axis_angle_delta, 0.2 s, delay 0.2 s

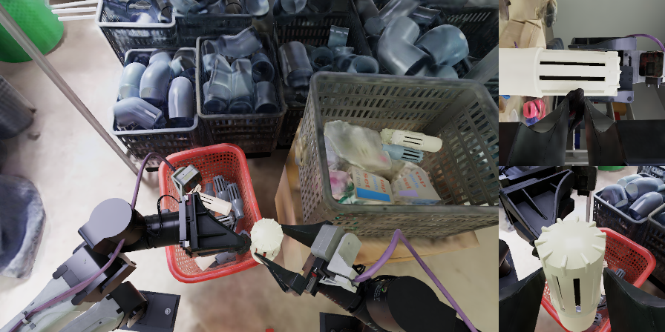R 144 -11 641, 46 88 -3, 89 -46 0, 57. L 142 46 636, 26 -97 -1, 1 -1 100, 15. Camera 55 25 1082, 46 3 -89, 11 -99 2

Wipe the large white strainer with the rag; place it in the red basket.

right position: -0.9 0.0 0.2; rotation: 0.24 -0.17 0.96 2.6; gripper: 1.6
left position: 0.0 -0.4 -3.8; rotation: 0.29 0.96 -0.01 1.0; gripper: 0.0
